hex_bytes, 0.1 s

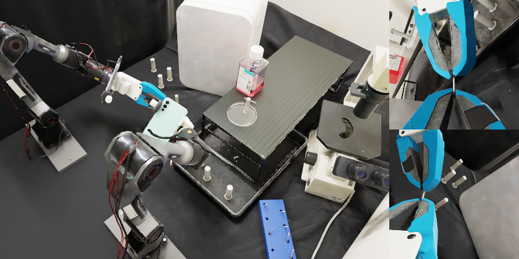R -80 775 691, -28 36 89, 62 -64 46, 2. L -107 770 719, 88 37 -29, -45 83 -32, 2. Camera 904, 0 79 62, 100 0 0

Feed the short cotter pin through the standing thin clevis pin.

800800800800800800CC7800800800800800800FFF
